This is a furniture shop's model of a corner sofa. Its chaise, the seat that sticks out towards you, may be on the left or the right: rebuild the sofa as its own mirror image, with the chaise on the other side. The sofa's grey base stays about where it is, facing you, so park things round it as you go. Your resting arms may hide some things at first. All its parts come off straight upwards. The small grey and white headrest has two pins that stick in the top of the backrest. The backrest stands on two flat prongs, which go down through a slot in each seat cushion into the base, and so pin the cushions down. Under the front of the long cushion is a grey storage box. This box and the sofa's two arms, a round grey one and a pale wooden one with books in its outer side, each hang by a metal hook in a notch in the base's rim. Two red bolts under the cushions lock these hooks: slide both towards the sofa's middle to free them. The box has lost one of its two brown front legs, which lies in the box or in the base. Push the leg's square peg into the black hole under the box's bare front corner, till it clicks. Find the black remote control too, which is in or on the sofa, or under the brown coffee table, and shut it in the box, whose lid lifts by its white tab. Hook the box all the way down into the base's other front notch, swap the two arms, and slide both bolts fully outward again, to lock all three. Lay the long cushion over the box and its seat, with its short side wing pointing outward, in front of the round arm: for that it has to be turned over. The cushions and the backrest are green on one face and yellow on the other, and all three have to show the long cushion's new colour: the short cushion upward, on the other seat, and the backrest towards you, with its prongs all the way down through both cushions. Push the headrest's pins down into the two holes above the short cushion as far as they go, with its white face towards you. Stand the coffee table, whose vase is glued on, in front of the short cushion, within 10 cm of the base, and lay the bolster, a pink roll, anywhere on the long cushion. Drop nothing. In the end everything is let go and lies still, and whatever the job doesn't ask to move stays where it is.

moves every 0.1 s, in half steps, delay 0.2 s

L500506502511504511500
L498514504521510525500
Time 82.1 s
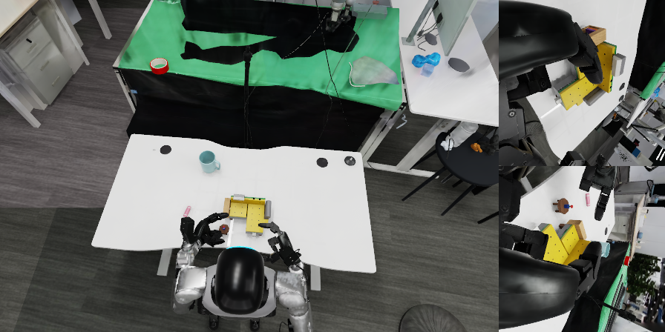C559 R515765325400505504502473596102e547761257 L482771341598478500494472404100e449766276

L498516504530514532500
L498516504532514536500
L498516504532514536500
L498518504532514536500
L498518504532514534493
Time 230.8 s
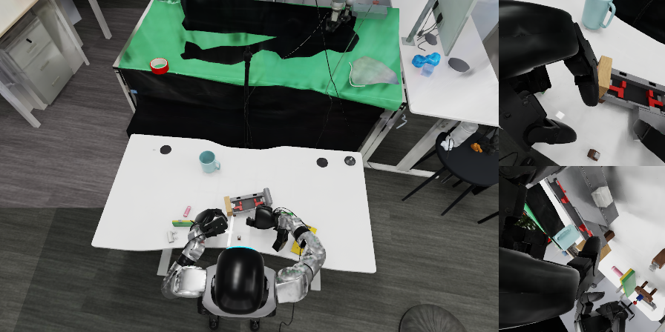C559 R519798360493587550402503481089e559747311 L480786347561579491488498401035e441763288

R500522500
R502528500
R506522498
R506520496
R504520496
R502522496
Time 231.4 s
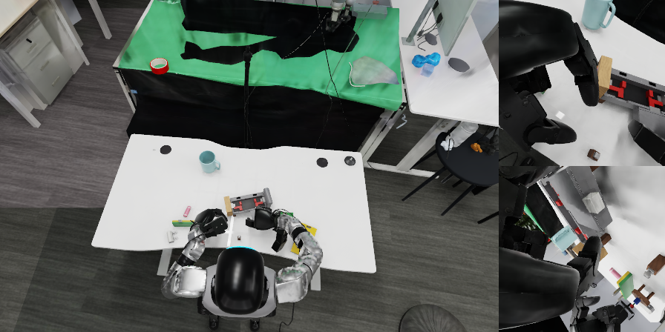C559 R519801360493586550402503481089e557749311 L480786347561579491488498401035e441763288

R504522496
R504522496
R504516496
R504512496500500498460
R504508496500500498460
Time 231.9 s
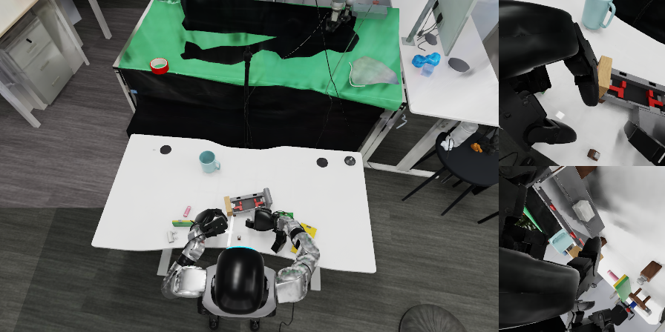C559 R519804360492586550402503481089e555750311 L480786347561579491488498401035e441763288

R504506496498500498460
R502506494498500500460
R502506494498500500460
R500506494498500500460
R500506494
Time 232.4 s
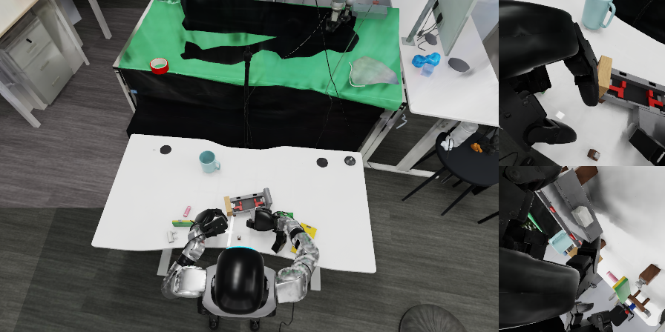C559 R519805360493586551402503481072e555750311 L480786347561579491488498401035e441763288

R500506494
R502504494
R500504496
R500504496
R500504496
R502504496
R500502496
R500502496
R500502496
R502502498
hold
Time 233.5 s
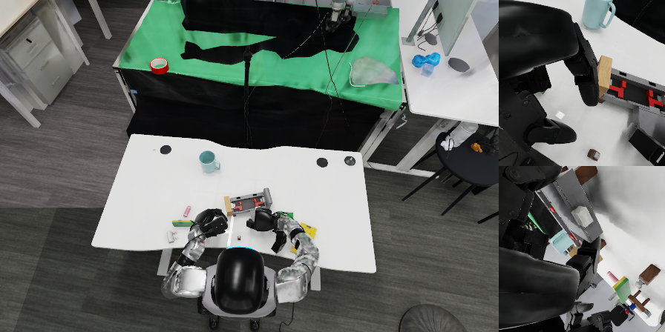C559 R519805360493586551402503481072e555751311 L480786347561579491488498401035e441763288

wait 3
R495502490500506500490
R489502483500512500490
R485502475500516500490
R480500473498518500490
R479498475498516500490
R476498473498516502490
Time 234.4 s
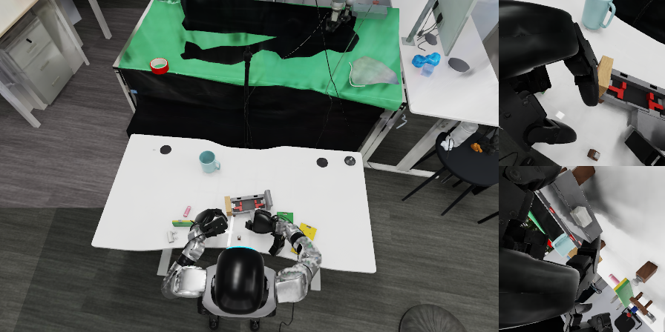C559 R518805358497585552401503489072e557752308 L480786347561579491488498401035e441763288

R475496475500516502490
R474496473500516502490
R481496481500508502490
R481496485500508504490
R481496485500508504490
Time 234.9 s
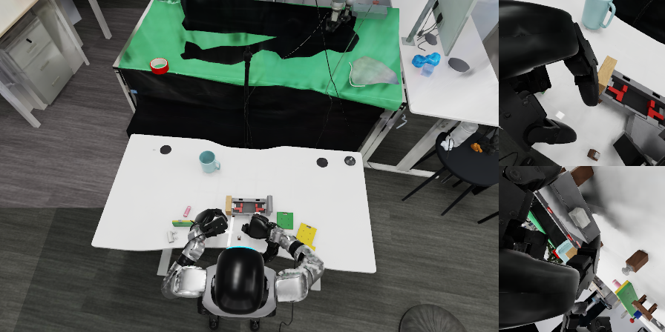C559 R515806353505586551400504503072e559755302 L480786347561579491488498401035e441763288

R481494485502510502490
R481496483502508502490
R483494485502508502490
R481494485502508502490e500504494
R483494489502506502490e500500498
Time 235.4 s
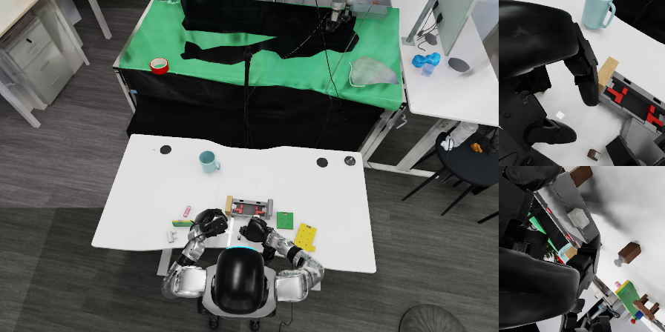C559 R514806350509586550401504510072e559757299 L480786347561579491488498401035e441763288

R488494495
R490494499
R490492499
R490492499
R490492499
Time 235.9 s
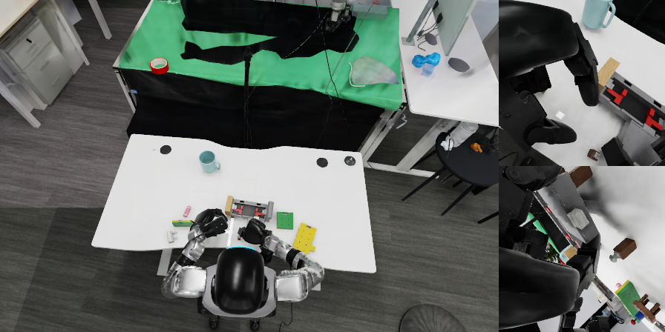C559 R512806348511586550401504515072e559758298 L480786347561579491488498401035e441763288

R492494500
R492494500
R494496502
R494496502
R496496502
R496496502
R496496502
R496496502
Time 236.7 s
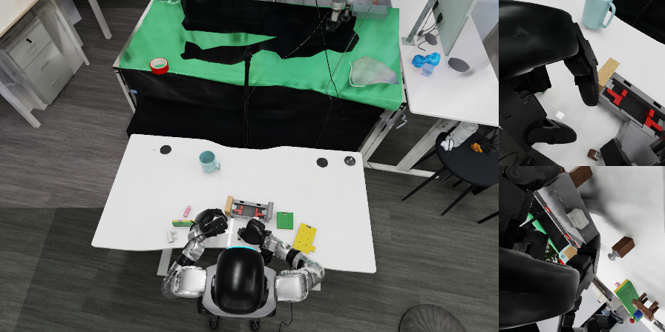C559 R512806347511586550401504514072e559757298 L480786347561579491488498401035e441763288

R498496502
R498496502
R498496502
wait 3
R502498504500494500490
R504500506500486500490
R506500506500482500490
R510500507500482498490
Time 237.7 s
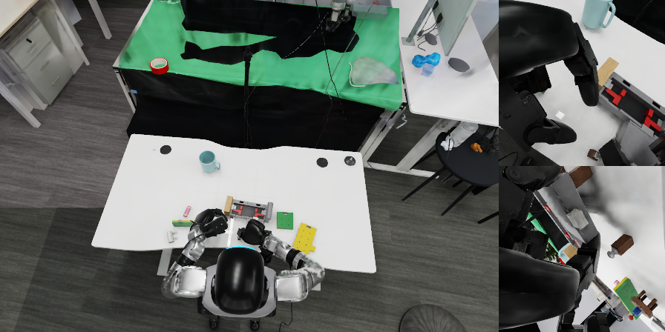C559 R512806347509586550401504511072e559757298 L480786347561579491488498401035e441763288

R510500505500488498490
R508502506
R506502506
R506502506
R506500506
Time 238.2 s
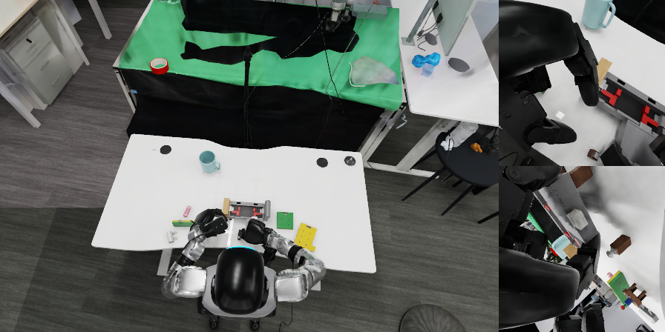C559 R512805348503586550400503501072e560755300 L480786347561579491488498401035e441763288

R506500506
R506500506
R506500506
R506500504
R504500504
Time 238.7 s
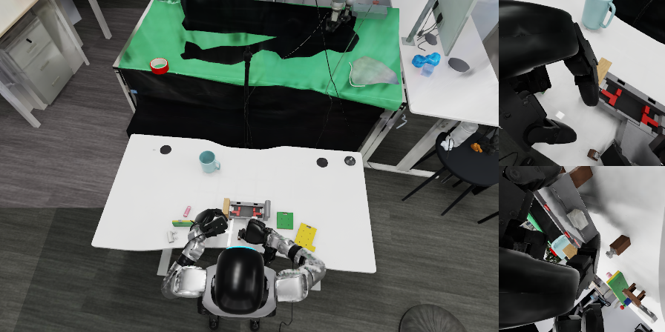C559 R512806348503587550400503500072e560755300 L480786347561579491488498401035e441763288

R504500504
R502500504
R502500504
R502500502
R502498502
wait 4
R502500502502502500520
R502500502502502500520
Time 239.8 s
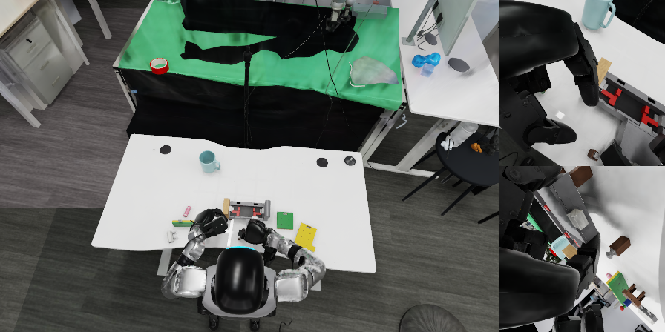C559 R512806348503587550400504501072e560755301 L480786347561579491488498401035e441763288

R502500502502502500517
R500502496498498500511
R500502496498498500508
R500502496498498500506
R500502498500500500506
